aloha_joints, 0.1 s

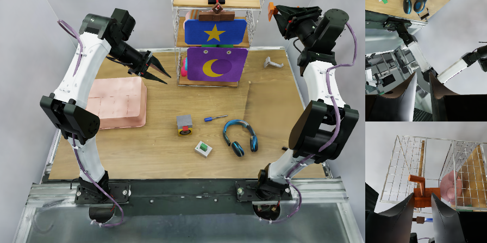R joints -18 93 80 16 -33 88, 500 -339 404, 97 25 4, 6 -5 -100, 25. L joints -21 111 129 -94 44 -71, 291 47 328, -9 -71 -70, 74 -52 43, 18. Camera -167 -19 861, 49 2 -87, -1 -100 -2
[-0.368, 1.946, 2.245, -1.644, 0.765, -1.241, 0.22, -0.312, 1.626, 1.403, 0.280, -0.573, 1.532, 0.31]

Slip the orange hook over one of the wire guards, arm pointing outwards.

[-0.368, 1.946, 2.245, -1.644, 0.765, -1.241, 0.22, -0.280, 1.680, 1.388, 0.275, -0.521, 1.576, 0.01]
